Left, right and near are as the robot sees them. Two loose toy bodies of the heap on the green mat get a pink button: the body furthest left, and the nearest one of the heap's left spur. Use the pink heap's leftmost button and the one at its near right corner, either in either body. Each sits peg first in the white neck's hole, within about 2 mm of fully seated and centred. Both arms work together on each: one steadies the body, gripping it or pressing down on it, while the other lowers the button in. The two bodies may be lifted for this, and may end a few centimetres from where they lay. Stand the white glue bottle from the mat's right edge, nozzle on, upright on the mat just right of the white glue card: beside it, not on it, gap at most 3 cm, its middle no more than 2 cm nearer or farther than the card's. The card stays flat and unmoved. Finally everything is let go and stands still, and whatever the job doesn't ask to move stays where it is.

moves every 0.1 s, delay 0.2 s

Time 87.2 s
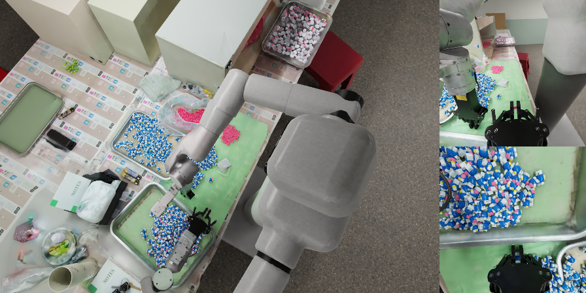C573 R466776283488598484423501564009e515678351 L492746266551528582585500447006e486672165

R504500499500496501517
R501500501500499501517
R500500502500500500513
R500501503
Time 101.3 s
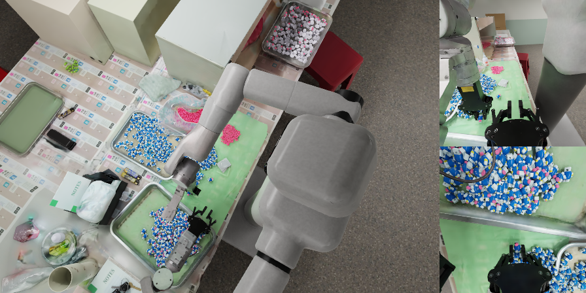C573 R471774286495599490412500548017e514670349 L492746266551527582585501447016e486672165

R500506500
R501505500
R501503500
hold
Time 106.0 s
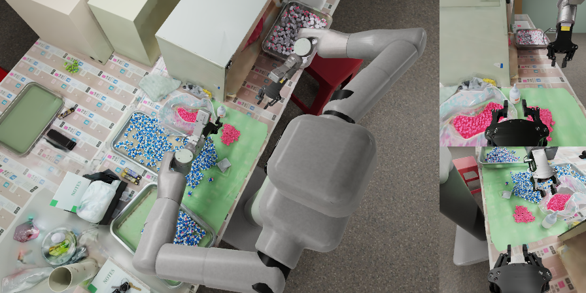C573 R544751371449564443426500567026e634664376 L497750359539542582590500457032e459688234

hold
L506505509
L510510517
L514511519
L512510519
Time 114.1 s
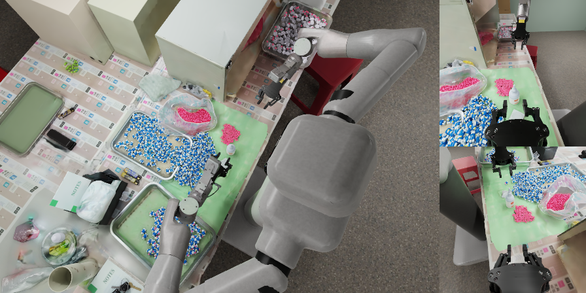C573 R544751371449564443426500567026e634664376 L506749316545542579587500450035e463681197

hold
hold
hold
hold
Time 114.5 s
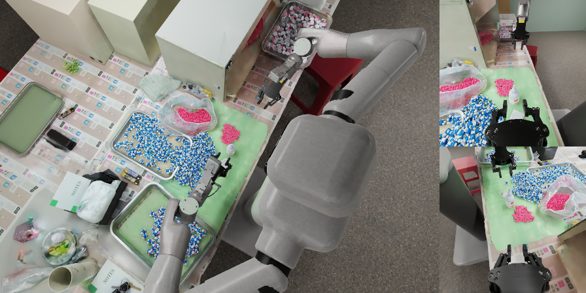C573 R544751371449564443426500567026e634664376 L506749316545542579587500450035e463681197

done
